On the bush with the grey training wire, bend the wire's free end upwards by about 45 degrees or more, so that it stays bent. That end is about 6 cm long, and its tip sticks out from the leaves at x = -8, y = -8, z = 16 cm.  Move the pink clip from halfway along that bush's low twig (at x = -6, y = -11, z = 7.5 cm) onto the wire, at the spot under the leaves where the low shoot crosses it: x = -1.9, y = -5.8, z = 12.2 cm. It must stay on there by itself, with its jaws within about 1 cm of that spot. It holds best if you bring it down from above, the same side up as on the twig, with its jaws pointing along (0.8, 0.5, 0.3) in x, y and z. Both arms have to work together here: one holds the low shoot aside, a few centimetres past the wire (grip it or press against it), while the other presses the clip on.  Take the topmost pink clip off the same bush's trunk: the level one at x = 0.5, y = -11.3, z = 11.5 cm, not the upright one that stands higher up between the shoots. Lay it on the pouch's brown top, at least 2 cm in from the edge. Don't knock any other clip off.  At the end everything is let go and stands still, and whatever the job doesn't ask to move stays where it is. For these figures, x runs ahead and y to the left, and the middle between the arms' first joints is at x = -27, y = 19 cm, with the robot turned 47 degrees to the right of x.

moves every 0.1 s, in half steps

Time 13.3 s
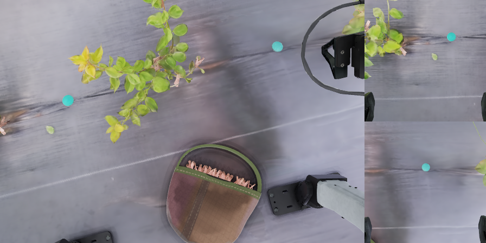C581 R576627304488586550597500524098 L409632262492589544597497523098

R474514497509488507460 L523512508497500482460
R450528494515476515460 L543524516495500467460
R427536492523464521460 L562534524491500452464
R414522496532458526473 L578538526489500443484
R408514503538456527481 L585538524488500438491
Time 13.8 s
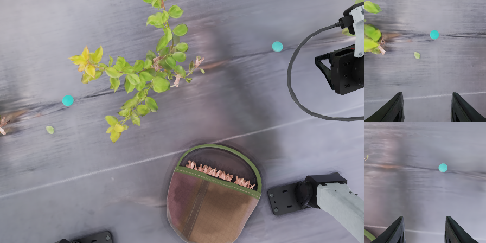C581 R568637301474582551593507537035 L415637267508591541595480524044

R407512507540454528495 L588538521487500436500
R406512509540454528500 L588538519487500434500
R406510509539454530500 L590536519487500434500
R405508506541454530500 L592534522487500434500
R403506504541454530500 L588528527489500435500
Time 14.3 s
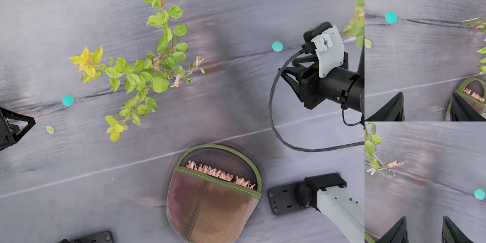C581 R553646299449568553579512560033 L429645271540585534583451527044

R404504502541452530500 L587526529490500433500
R404500502543452531500 L585526530492500433500
R406500501543454531500 L586524528492500433500
R407498497543454533500 L585520530492500433500
R408496495545454533500 L584516532492500433500
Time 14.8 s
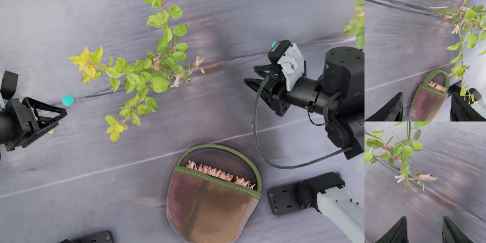C581 R537655297427551545558512580033 L443653276567568529561427531044

R408494495545454533500 L583516532492498433500
R408498495543452533500 L583514532492498433500
R408500493543454533500 L580512533492498433500
R437484497536466527500 L557500526494500448500
R442480492536468527500 L551498525495500451500
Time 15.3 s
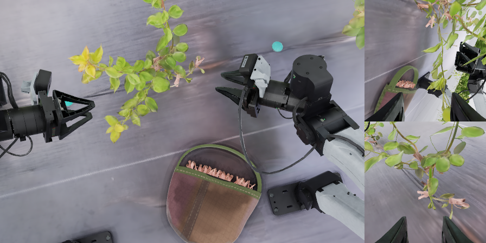C581 R523663296412535532537507593033 L455659281584547526536414536044

R446474493534470526500 L545494523497500453500
R445490489530470525500 L549502516494500455500
R460494487522476519500 L536498512493502465500
R468486487520480516500 L522490510497502474500
R472480488520482516500 L510484507499502483500
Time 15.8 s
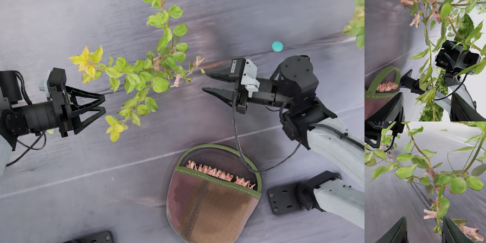C581 R515664296405521523523497597033 L461660285591531528519409538044

R473490486517482515500 L508486500497502487500
R475498487513484512500 L510492494497502489500
R479500486511486512500 L510492493497504489500
R479496486509486511500 L508496492496504491500
R481498486510486509500 L506496493498502493500
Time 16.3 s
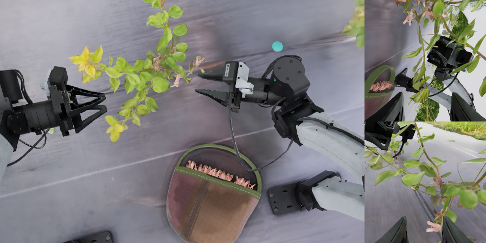C581 R511665296403514517517492598033 L462659285593527527515409538044

R481500486508486508500 L503500497
R487498488507490506500
R491494489505492505500
R494492490505494505500
R496494491503494505500
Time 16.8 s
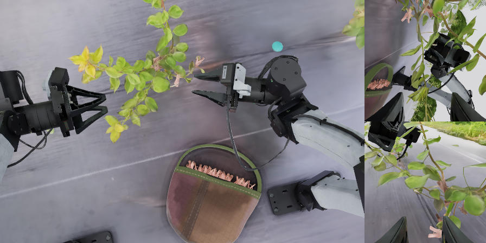C581 R509665295402512515513490599033 L463659284593525526514409539044

R496496491
R496500491
R498500493
R500502494
R499504496
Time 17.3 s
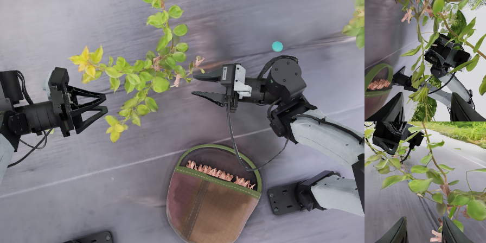C581 R509664295401510513511489599033 L463659284593525526514409539044

R501504498
hold
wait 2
R481502501
R465502500
R462502502
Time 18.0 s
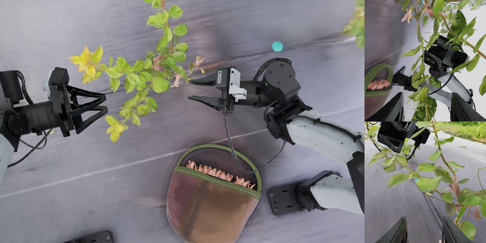C581 R506667292401511509508492599033 L463659284593525526514409539044

R463492512504506501500
R469482520506508502500
R469478522508508502500
R473482522505506504500
R482486520505506504500
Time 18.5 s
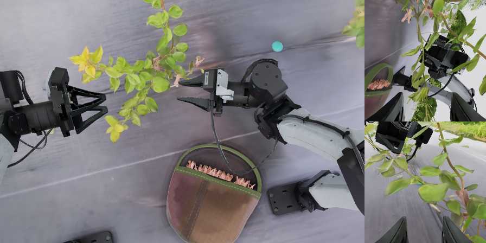C581 R500667292401512509508491599033 L463659284593525526514409539044

R484488518503506503500
R483482516505506504500
R477480516505504504500
R476482518505504504500
R482484518506504502500
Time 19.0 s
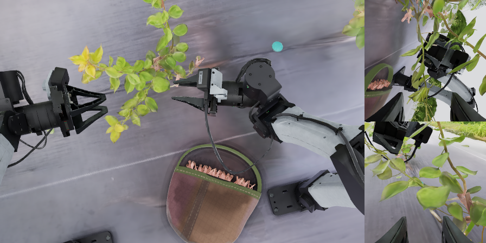C581 R497667292401512510509492599033 L463659284593525526514409539044

R489484516506506502500
R494482515506506502500
R494484513506504502500
R494482513505504504500
R494482513505504504500
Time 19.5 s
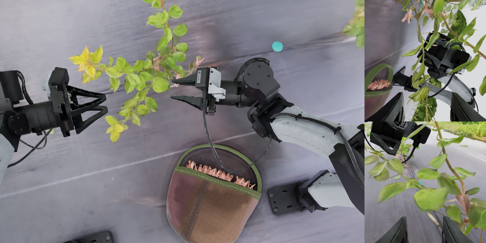C581 R497667293401512511510491599033 L463659284593525527514409539044

R497486512
R498490508
R499494504
R499496502
hold
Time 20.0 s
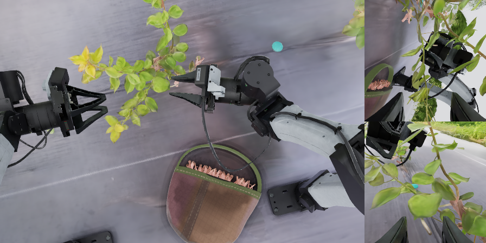C581 R496666294401511512511490599033 L462659284593525527514409539044

hold
hold
hold
hold
hold
R500502500498500499495
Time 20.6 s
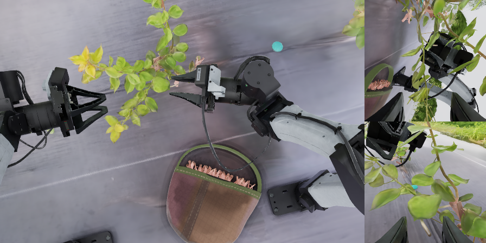C581 R496665295401510512511489599032 L462659284593525527514409539044

R500502500498500499495
R501500498500500500495
R501502498500500500495
R500502500500500500495
R500502500498500499495
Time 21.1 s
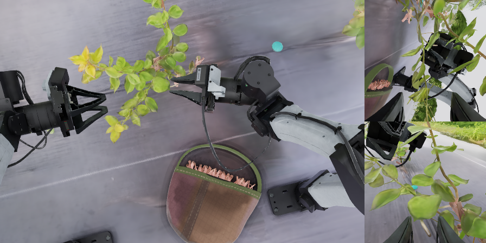C581 R496665295401510512511489599023 L462659284593525527514409539044

R501502498499500498495
R501502498499500498495
R500502500499500498495
R500502500498500499495
R500500500500500500495
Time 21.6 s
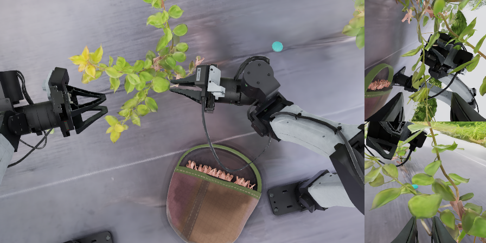C581 R496666294401511512511490599015 L462659284593525527514409539044

R500500500500500500495
R500500500500500500495
R500500500500500500495
R501500498500498500495
R501500498500498500495
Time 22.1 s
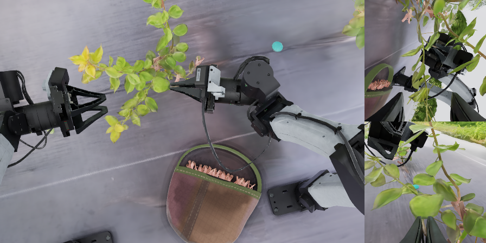C581 R496666294401511511510490599005 L462659284593525527514409539044

R501500502500500500495
R502498509
R502498507
R500498506
R500498506502504501508
R501500504
R501498504
R500498506
R500498506
R500498506
R501500504
R501500504
R495492505500504492500
R488484505501504484500
R484478506500506477500
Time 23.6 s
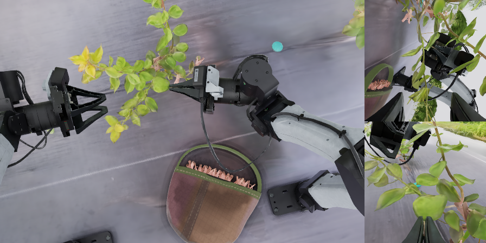C581 R496665293402515510509491599004 L462659284593525527514409539044

R477474506499506475500
R474474505501506475500
R474478505501506473500
R476484506501506473500
R474486505503506474500
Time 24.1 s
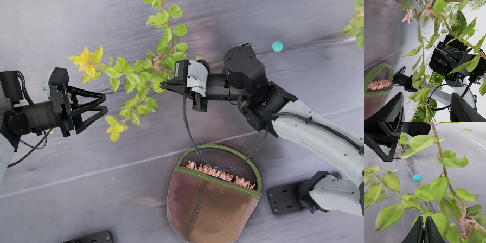C581 R491661293405529511509491599004 L462659284593525527514409539044

R471488506503506474500
R471490506503506474500
R471492506503504476500
R471494506504502480500
R471494506504500485500
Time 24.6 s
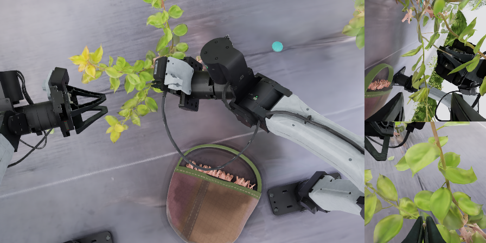C581 R486660293413548515512491599004 L462659284593525527514409539044

R473496507505498489500
R471496506505498491500
R469498508505496491500
R471498506504496493500
R476498506505496497500
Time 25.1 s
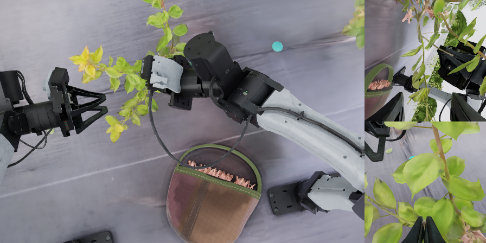C581 R484659294418556515511490599004 L462659284593525527514409539044

R484498506506496502500
R484498506505496504500
R484498506505496505500
R486498506505496505500
R486498506505496505500
R486498506505496505500
R486498504503496505500
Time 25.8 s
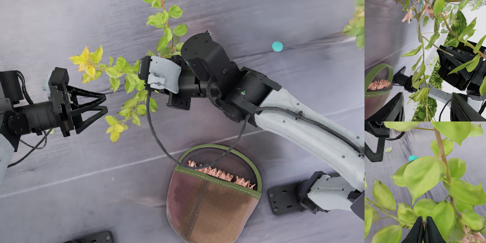C581 R483660294419556515511489599004 L462659284593525527514409539044

R488496505503496505500
R489496503503496505500
R489496503503496505500
R489496501503496505500
R496498501501498502533
R502500501500500500533
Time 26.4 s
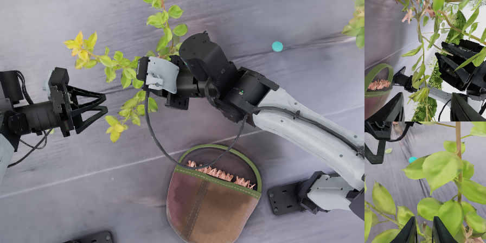C581 R482660294419556516510487599026 L462659284593525527514409539044

R506500502498502499521
R509500498
R532484490
R554468484494498500500
R571464478501498498500
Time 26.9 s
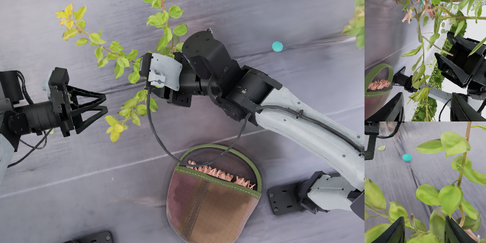C581 R485658297420556520514485598037 L462659284593525527514409539044

R580464468509500498500
R573490456519500491500
R566520456525502484500
R562536464532506482500
R557536466538506482500
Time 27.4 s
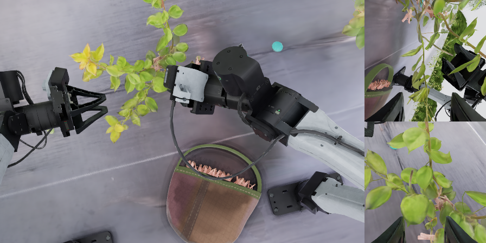C581 R498656294425556535518466592037 L462659284593525527514409539044

R553524473544506485500
R552512479547508488500
R549510483549508489500
R548514484549510489500
R541516487547510486500
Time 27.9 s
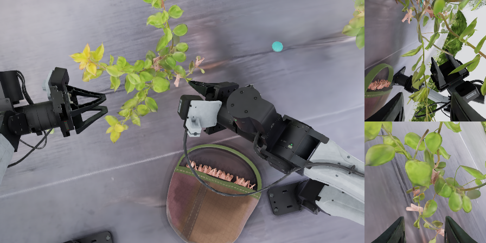C581 R507661290433550555518438577037 L462659284593525527514409539044

R536518489547512486500
R527520491545514481500
R523524494542516477500
R515528498539520474500
R512534501535522471500
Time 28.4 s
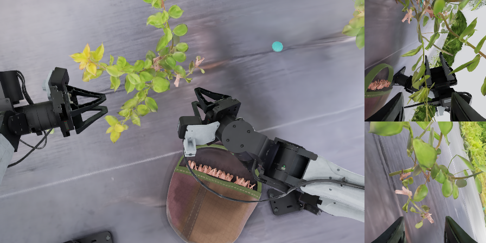C581 R510665289445540573513417555037 L462659284593525527514409539044

R512548501534524468500
R515550500535524466500
R515546500536524469500
R514540502536524469500
R514536502535526471500
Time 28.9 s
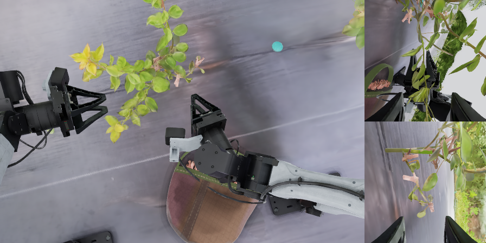C581 R509675289465532588498406534037 L462659284593525527514409539044

R512534501535526471500
R502532507531528471500
R492526512526532474500
R476514518520536481500
R467502520516536488500
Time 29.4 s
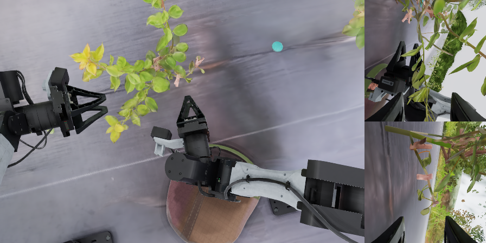C581 R507682291485521597484403519037 L462659284593525527514409539044

R475504516510532488500
R498514508504522487500
R510522503501518484500
R510526501499514483500
R501526502499514483500
